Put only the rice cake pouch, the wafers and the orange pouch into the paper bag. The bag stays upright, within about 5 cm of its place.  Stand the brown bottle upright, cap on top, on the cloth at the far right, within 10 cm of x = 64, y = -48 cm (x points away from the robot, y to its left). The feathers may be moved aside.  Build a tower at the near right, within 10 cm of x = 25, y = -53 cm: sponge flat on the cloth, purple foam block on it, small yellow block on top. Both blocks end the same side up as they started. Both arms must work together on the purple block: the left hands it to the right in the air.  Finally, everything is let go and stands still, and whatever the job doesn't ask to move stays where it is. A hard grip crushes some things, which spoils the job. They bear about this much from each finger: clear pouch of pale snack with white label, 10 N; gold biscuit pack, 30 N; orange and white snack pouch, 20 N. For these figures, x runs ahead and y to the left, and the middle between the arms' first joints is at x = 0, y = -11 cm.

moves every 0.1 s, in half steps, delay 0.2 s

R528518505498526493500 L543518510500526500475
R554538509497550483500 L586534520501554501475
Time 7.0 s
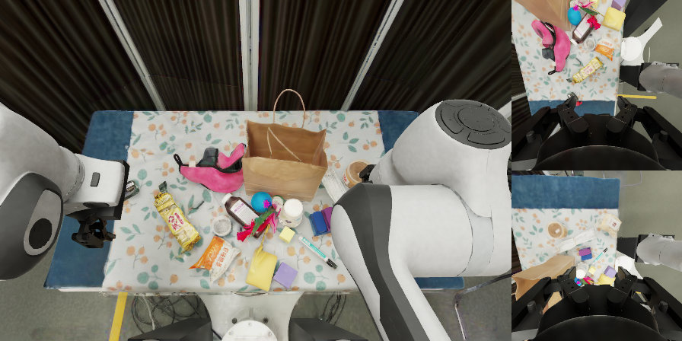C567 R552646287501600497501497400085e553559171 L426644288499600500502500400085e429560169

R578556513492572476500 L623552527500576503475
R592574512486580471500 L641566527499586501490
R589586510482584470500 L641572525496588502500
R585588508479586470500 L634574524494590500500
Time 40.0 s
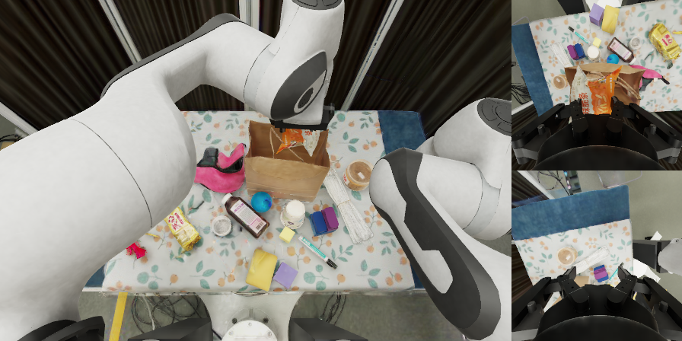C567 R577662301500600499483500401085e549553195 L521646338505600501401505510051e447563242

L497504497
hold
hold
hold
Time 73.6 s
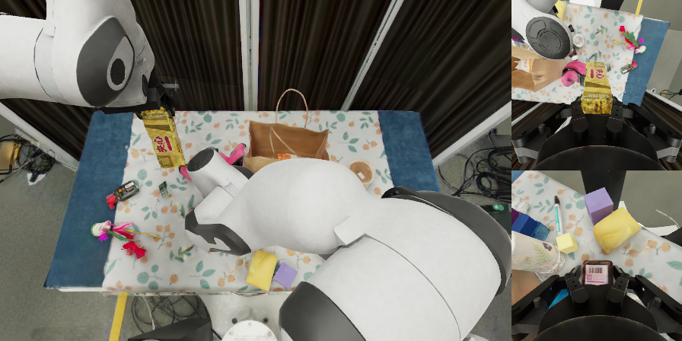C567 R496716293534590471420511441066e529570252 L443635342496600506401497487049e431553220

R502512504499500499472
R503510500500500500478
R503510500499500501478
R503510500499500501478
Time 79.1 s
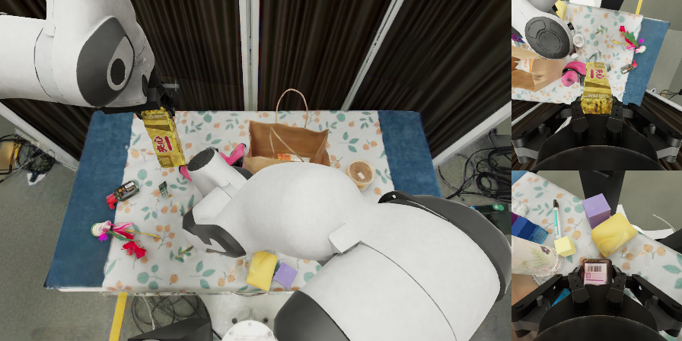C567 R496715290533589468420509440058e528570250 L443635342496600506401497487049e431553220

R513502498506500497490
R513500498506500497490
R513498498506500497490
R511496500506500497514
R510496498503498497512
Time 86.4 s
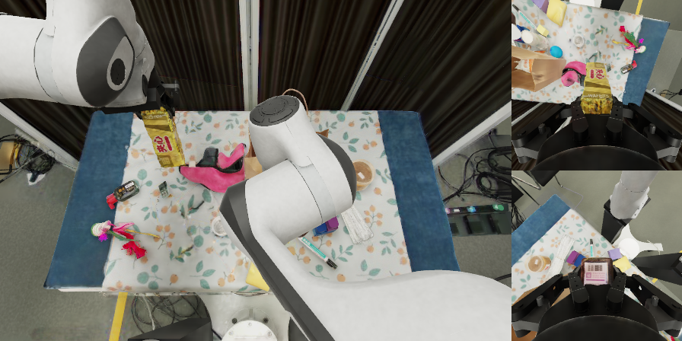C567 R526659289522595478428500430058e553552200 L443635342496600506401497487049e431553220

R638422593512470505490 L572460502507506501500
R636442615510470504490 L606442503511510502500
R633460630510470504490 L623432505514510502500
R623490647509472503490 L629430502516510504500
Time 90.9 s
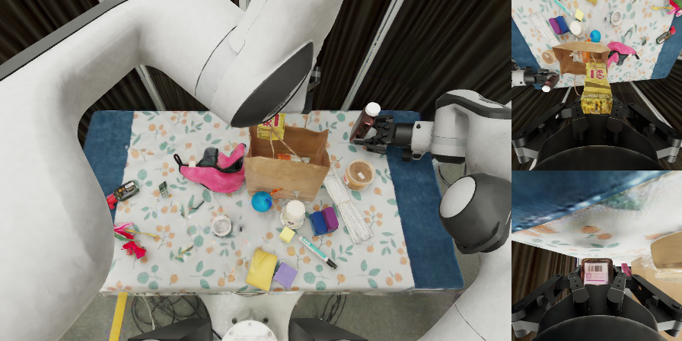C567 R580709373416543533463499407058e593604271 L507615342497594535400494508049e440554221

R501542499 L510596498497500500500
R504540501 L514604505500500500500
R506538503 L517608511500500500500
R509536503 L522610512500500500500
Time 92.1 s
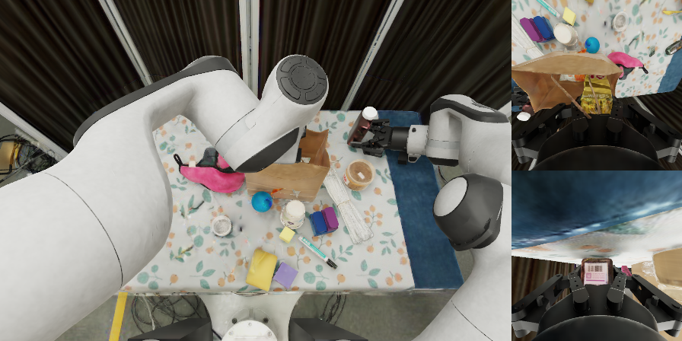C567 R579715374415542532464498407058e593608273 L505655338490595529401488506049e442557231

R501506496 L526604522490500499500
R501506496 L525598526490500499500
R501506496 L528588529490500499500
R501506496 L529582530490500499500
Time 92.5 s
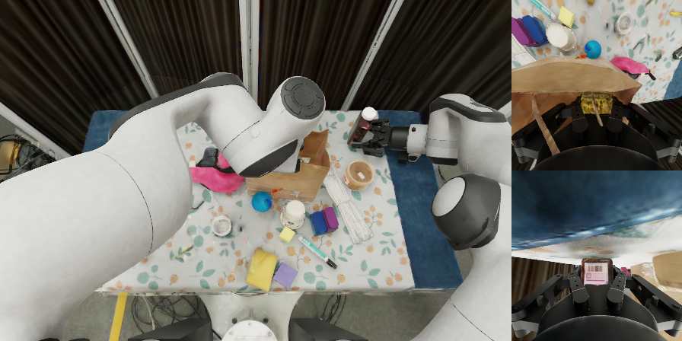C567 R579715374415543531465499406058e593609273 L505670338488596524401486507049e444560239

R501506496 L528560529493498499500
R501506496 L525542526
R501506496 L523524522
R501506496 L522514518
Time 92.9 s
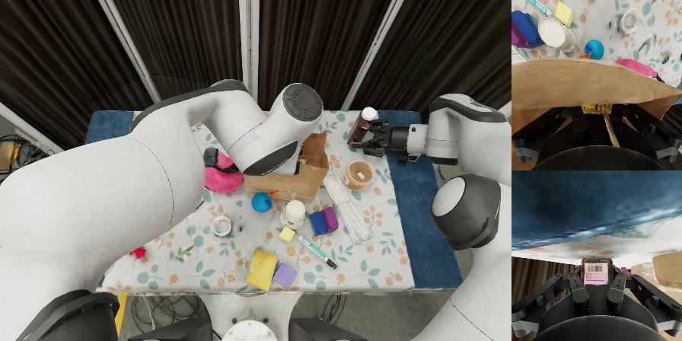C567 R579715374415543531465499406058e593609273 L506679339487597519401485508049e446564245

R501506496500500500528 L520510516501500499515
R501506496500500500528 L519510518501500499515
R501506496499500499528 L516510515500500497515
R499500499499502501518 L512512511
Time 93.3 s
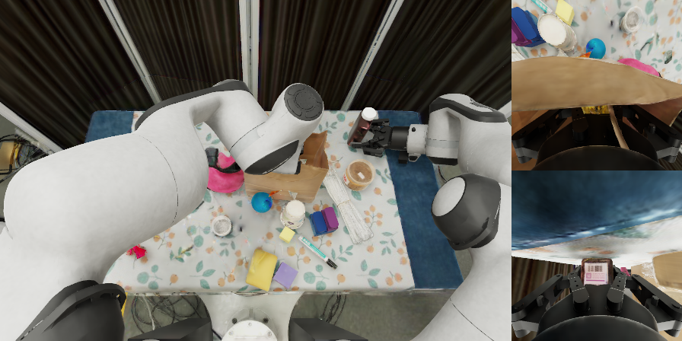C567 R580716373415544531465499406062e593609273 L507680340487597519401486507055e447565247

R494490503500500503506 L506512505
R495482506 L501510501
R495482506 L501506499
R496482504
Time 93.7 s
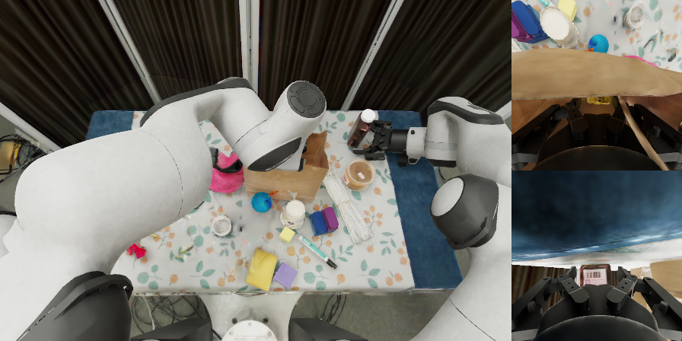C567 R580718372416545530465498406085e593610273 L509681342488597519401486507063e447567249

R497482503
R497484503 L500496497
R497486500 L500496497
R499492499 L500496497
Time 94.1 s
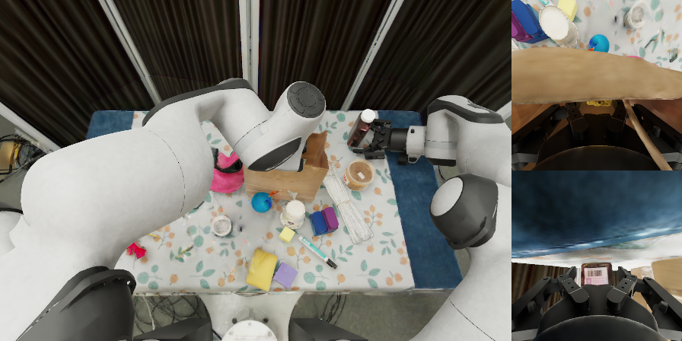C567 R580718373416545530466499406085e593610273 L509682342488597519401486507063e448567250

R499496499 L500496497
L500496497
L499496499
L499496499
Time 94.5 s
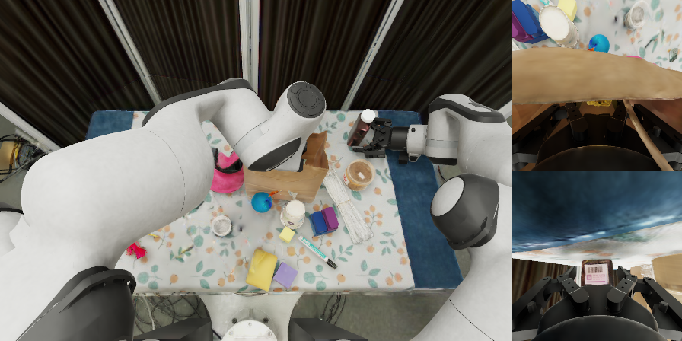C567 R580716373416544530466499406085e593609273 L509682342488597519401487507063e448567249

L499496499
L497496497
L497496497
L497496497
L497496497
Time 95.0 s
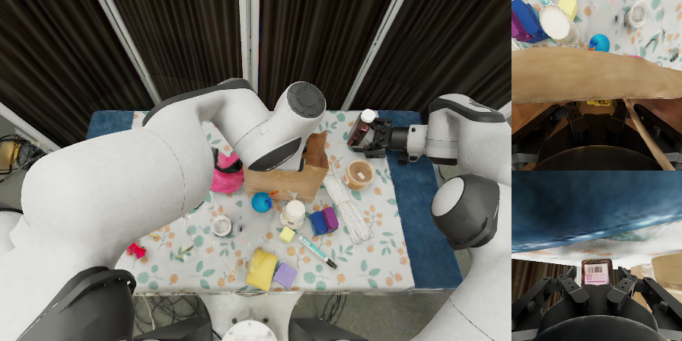C567 R580716373415544530466498406085e593609273 L509682342488597519401487507063e448567249

L497496497
L497498497
L497498497
L497500494
L497502494
L498502496
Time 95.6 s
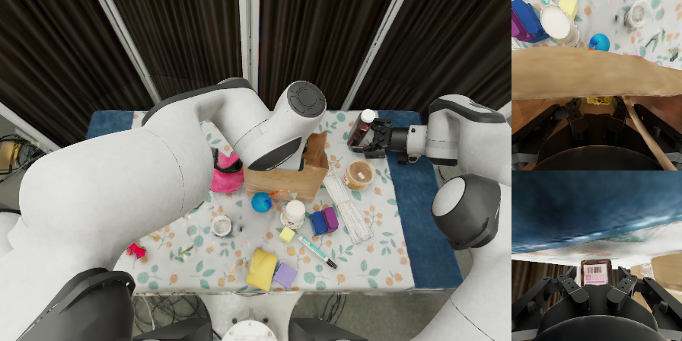C567 R579716373415544530465498406085e593609273 L509682342488597519401487507063e448567249

hold
hold
hold
hold
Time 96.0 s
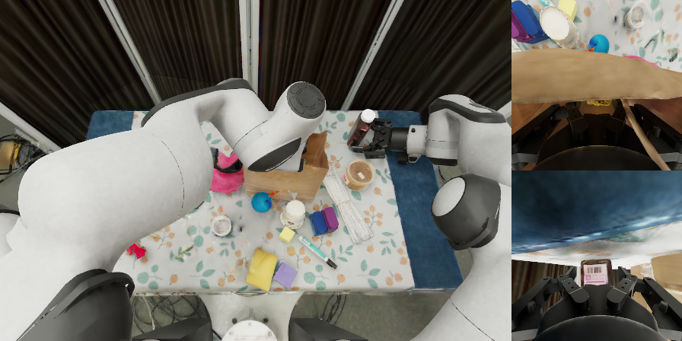C567 R579716373415544530465498406085e593609273 L509682341488597519401487507063e448567249

L503472494
L505444488
R529486489 L507410484496500499500
R559470478 L505386477490500499500
R578454466500498497500 L501364482483500495500
R587444453500496494500 L501352487478500491500
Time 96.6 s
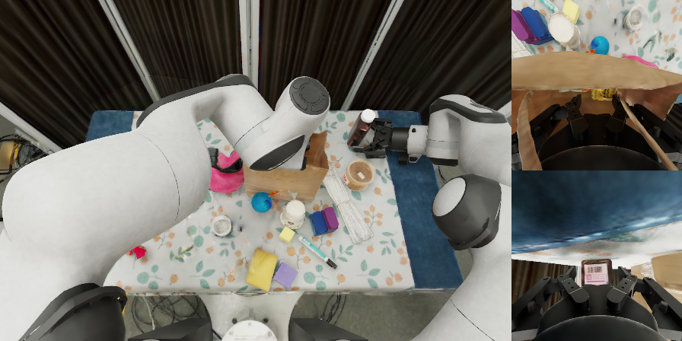C567 R581716373415543531465498406085e594609272 L510675340489597520401487508063e447565246

R566436433494486483500 L501360487481494488500
R538434412489478474500 L502374483485488486500
R496426387486466462500 L502416450495462490500
R464418368484460452500 L503450418501440493500
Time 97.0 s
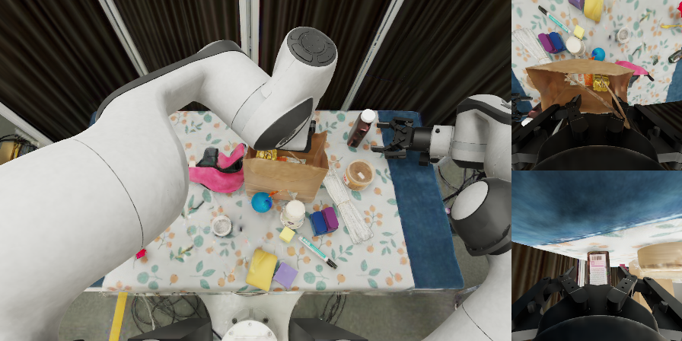C567 R593707368416544532464500407085e597603268 L510653338493599513401492507063e444560237

R444414349485452445500 L499484387507424496500
R438416338488450442500 L492506367508418500500
R439422334494446439500 L482524355506418500508
R443428329499444439500 L475534354504420498508
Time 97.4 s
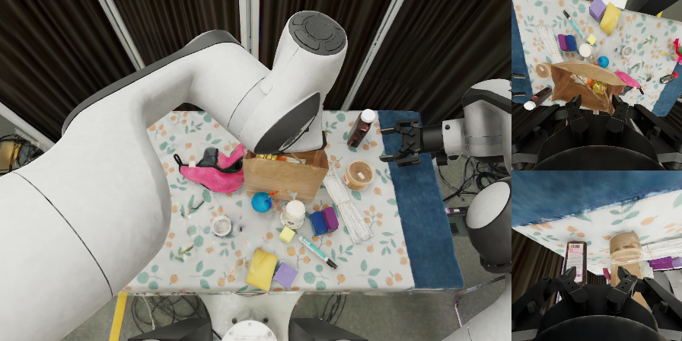C567 R589695352421560513482499402085e589586261 L511645328493599513402495479063e442556228

R447436331505440439500 L469546357500422494508
R450438333509438437500 L465554358497424489500
R453442345515434437500 L465566364491430483500
R455444354520430437500 L464576365486436476500
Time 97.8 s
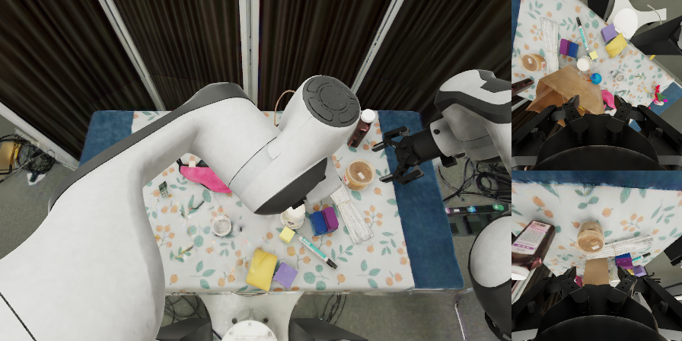C567 R579684330440580492510498401085e573566246 L508651307487599510418495443071e440553214

R459450374529428440500 L469584375480446468500
R461456392533428441500 L469590384479452461500
R467462412540428442500 L475596403476464453500
R472468430545428443500 L483600419473474447500
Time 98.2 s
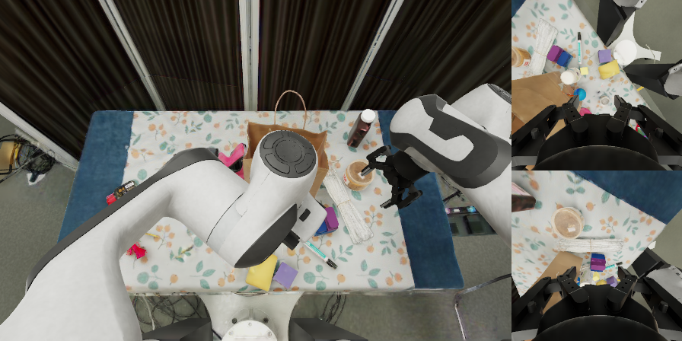C567 R571677310469594484542498409085e559554223 L503664286497600497439496421071e437552203

R486476457534448461500 L495602441471488443500
R496480475523468475500 L507602457471496443500
R511484494512482487500 L527604476471502449500
R519488509507488490500 L544610491470506453500
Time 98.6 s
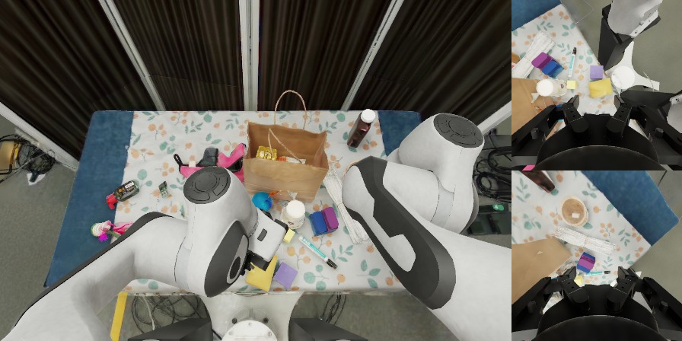C567 R564674299495600495567500426085e550552201 L499679273526595484449499414071e434552201

R518490516505490491500 L545586504479506470500
R516492518504492493500 L542560514485504484500
R512492514503494494500 L539530520491502492500
R509494511 L539508523497500494500
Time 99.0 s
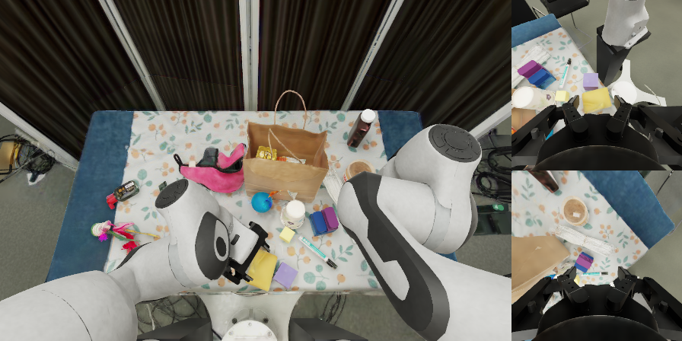C567 R565673298498600499570500429085e548552196 L499692268544585472447500415071e436552213

R505494510 L535500519498500493500
R502496507 L530498514
R499496507 L523504510
R497500503 L514508508
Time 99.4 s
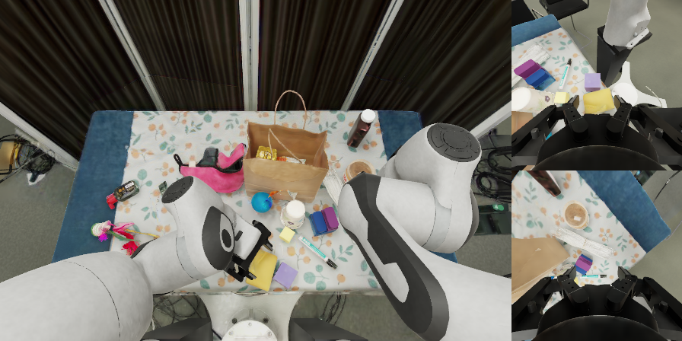C567 R566673299501600500572499430085e548552196 L501694270546584471447499415071e439553218

R496502502 L507508504
R496502499 L501506501
R497502500
L500496497
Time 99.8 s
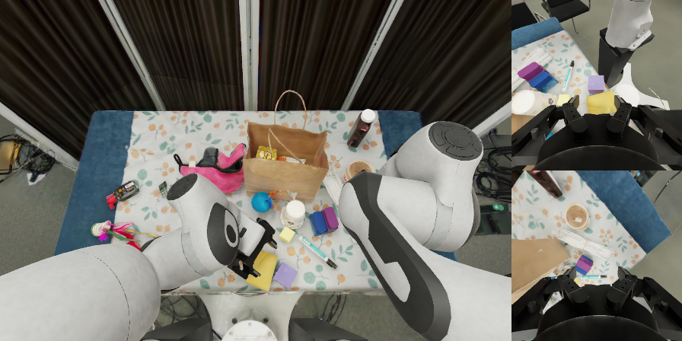C567 R566672299501600500572500430085e549552196 L504695271547583470447499415071e440554221

L500494497
L500492497
L500494497
L500494497
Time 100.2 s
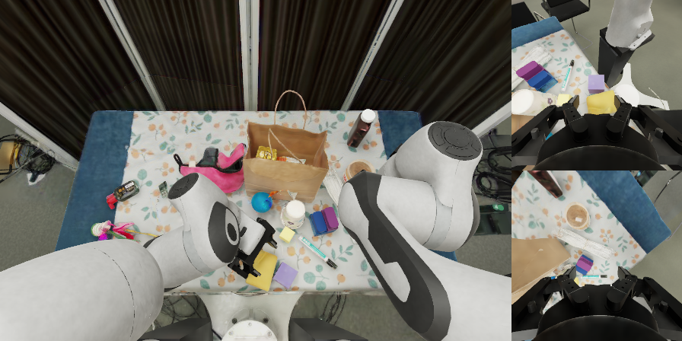C567 R566672299501600500572500431085e549552196 L504695271547583469447499415071e440554222

L499494499
L499494499
L499494499
L499494499
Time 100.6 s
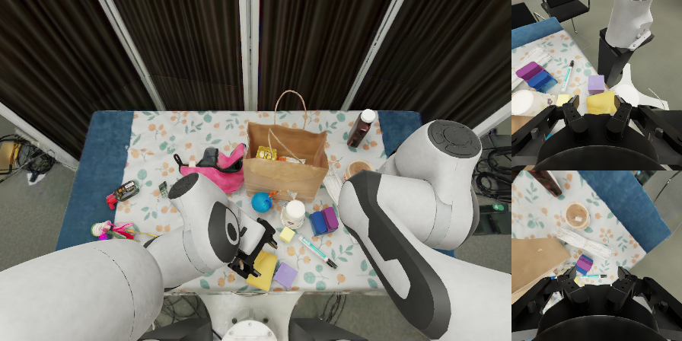C567 R566672299500600499572499431085e549552197 L504695271547583469447499415071e440554222

L499494499
L499494499
L499494499
L497496497
L497498497
L496500496
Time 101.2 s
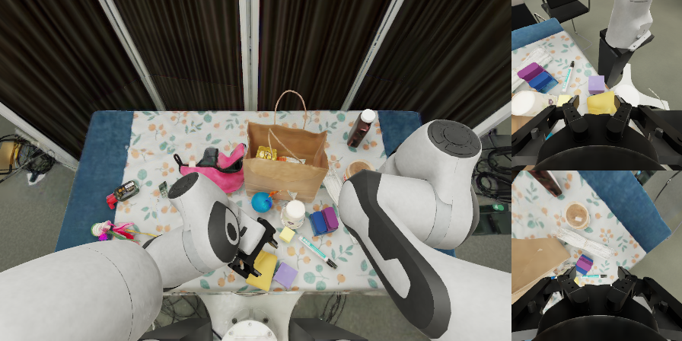C567 R566672299500600499572499431085e549552197 L504695271547583469447499415071e440554221

L496502496
L496502496
L497502497
hold
hold
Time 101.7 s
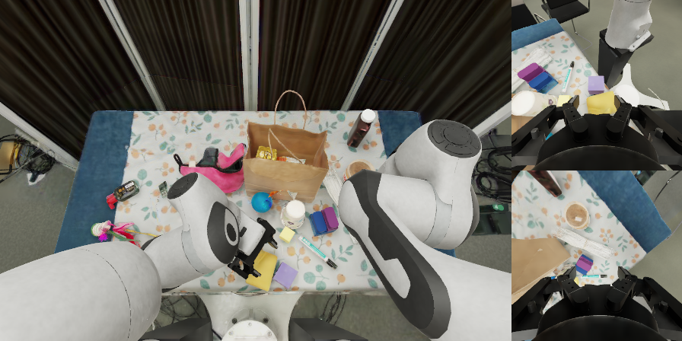C567 R566672299500600499572499430085e549552197 L504694271547583469447499416071e440554221

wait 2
L521526492
L543550483
L546566477
L543580477502504504500
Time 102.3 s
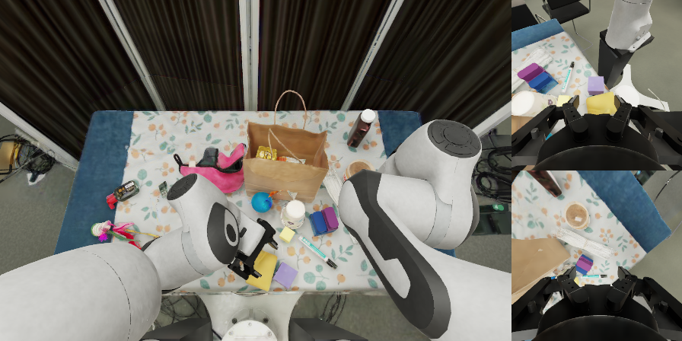C567 R566672299500600499572499430085e549552197 L505694270548582470448499415071e440554221

L532578483502504504500
L524570492502504504500
L521558501
L521548506
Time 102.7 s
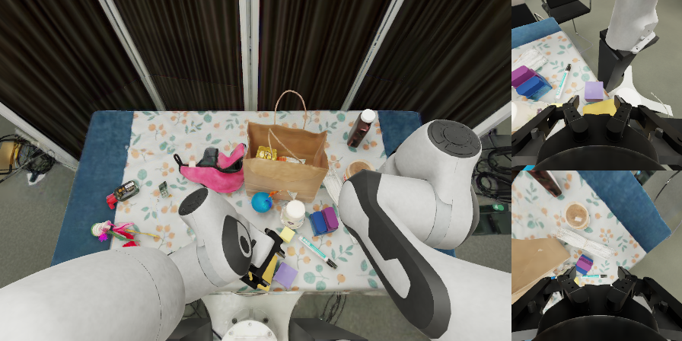C567 R566672299500600499572499430085e549552197 L509700265548582470448499415071e444555224

L523544508
L524542506
L524544503
L524544503
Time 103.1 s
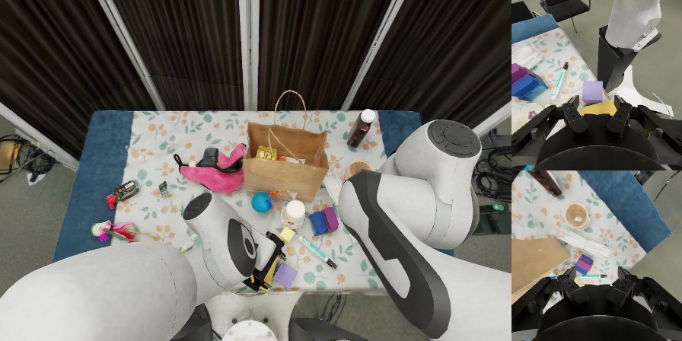C567 R566672299500600499572499430085e549552197 L510704264548582470448499415071e446557228

L521546503
L520546505
L519546506
L517546505
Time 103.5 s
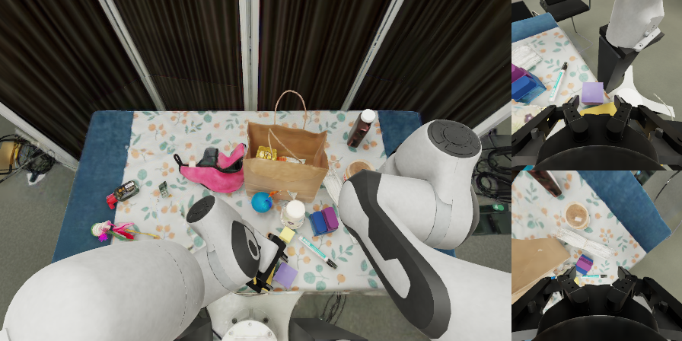C567 R566672299500600499572499430085e549552197 L512706263548582470448499415071e448558229

L517548505
L517548505
L517542505
L516538507
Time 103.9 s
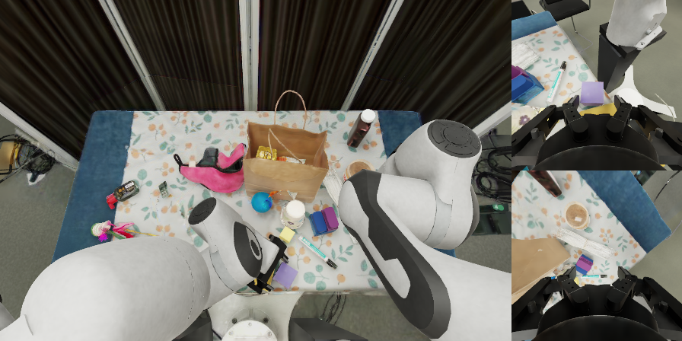C567 R566672299500600499572499430085e549552197 L512708263548582470448499414071e449558231

L514534508
L514532508
L514530508
L514530508
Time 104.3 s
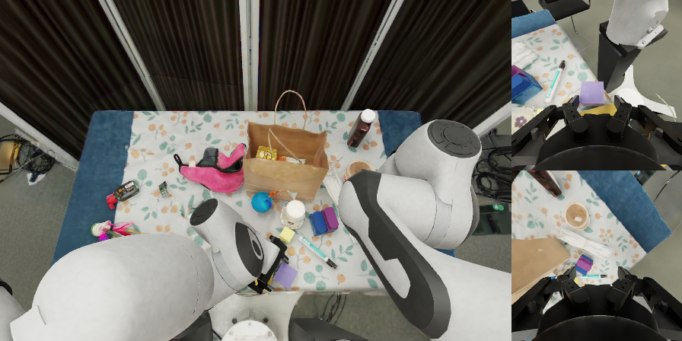C567 R566672299500600499572499430085e549552197 L512709263548582470448499415071e450559233

L512530505500504503460
L507526501499502501460
L501520499499502501460
L497510500499500501469
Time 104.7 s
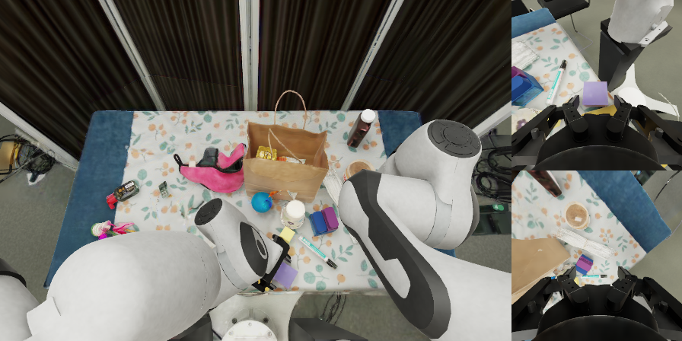C567 R566672299500600499572499430085e549552197 L514711264548583470447500415064e451560234

L496500499499500501481
L493498499499500501481
L493498499499500501481
L493498499
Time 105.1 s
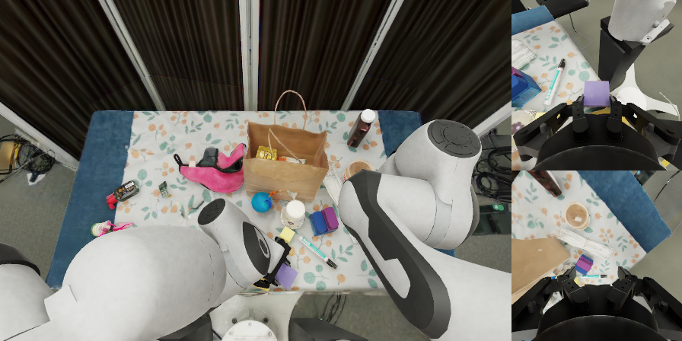C567 R566672299500600499572499430085e549552197 L515713264547583470446500416045e452561236

L493498499
L493498499
L492472500
L490444502
L474418511499496501490
L458394518499492499490
R454514482495488506500 L428380531498486496490
R408526466489476512500 L399378535498482496490
R368540451482466516500 L371382541497478497490
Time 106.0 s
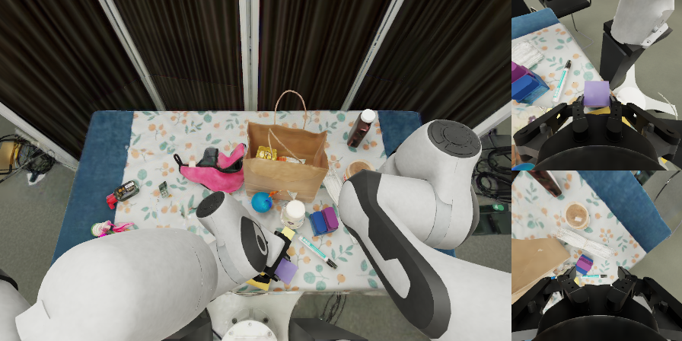C567 R566672299500600499572499431085e549552197 L514707268547583471448499414045e449559232

R346548442481462520500 L360388545496474499490
R344554439480464522500 L357394545496470499490
R345558440477466522500 L359398543497468500490
R348562443477468522500 L361402540497466500490
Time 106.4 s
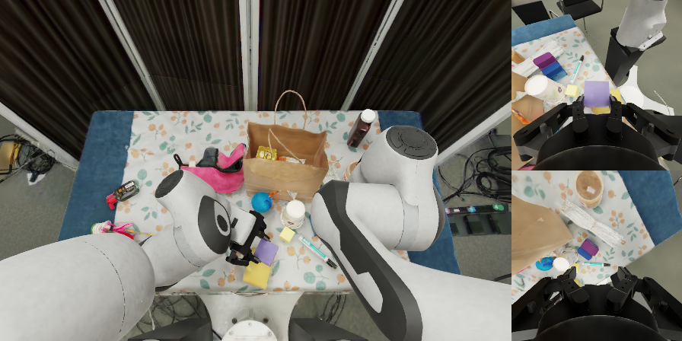C567 R549677292497599490581497442085e550552197 L498693279552582477459500409045e438554221

R348566446475470521500 L363406536497464503490
R351570449475472518500 L364408532497462503490
R352574450475474518500 L365408527497460503490
R364580458479480516500 L365408522497458503490
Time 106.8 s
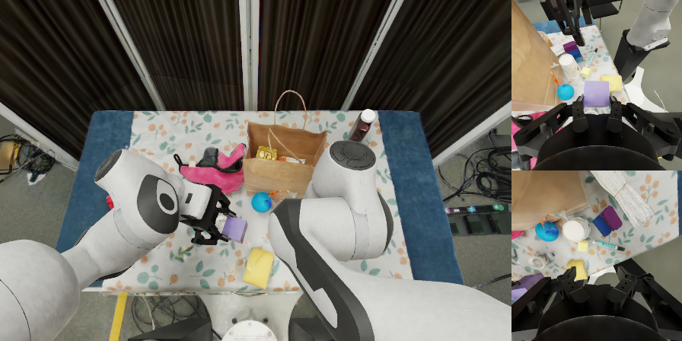C567 R527683282494598480590497456085e550552200 L478681291555582487476501403045e430552211

R376586466484484515500 L363408520497458503490
R413570485488490513500 L405430505497470500490
R445550498492496512500 L447450489497484500490
R466530513495502512500 L482472475496494502490
